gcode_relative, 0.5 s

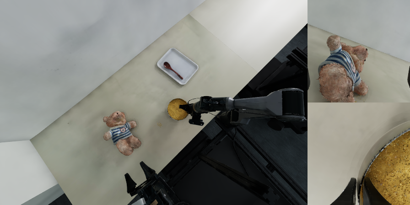R 190 -152 64, 6 6 -100, 80 59 8, 6. L 186 273 217, 98 -11 -13, -5 -91 42, 99. Camera 259 83 826, 16 -15 -98, -69 -73 0

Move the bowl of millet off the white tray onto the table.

T1 G91 G1 X-3.4 Y-2.4 Z3.5 A0.1 B0.1 C0.0 S33.2
